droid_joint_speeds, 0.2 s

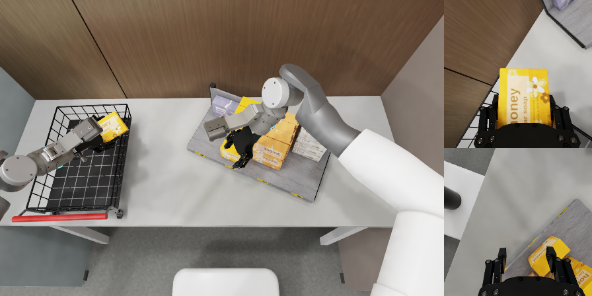R joints 99 26 -98 -70 36 17 76, 468 -30 187, -12 43 -90, 93 37 5, 57. L joints 55 99 -45 -100 -49 8 -23, 541 325 215, 74 -39 -54, -66 -53 -53, 63. Camera 139 -25 879, 45 3 -89, 0 -100 -3

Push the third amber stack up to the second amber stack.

[-0.15, -0.23, 0.25, 0.64, 0.74, 0.46, 0.20, 0.19, -0.14, -0.06, -0.01, -0.37, 0.84, -0.48, -0.27, 0.70]
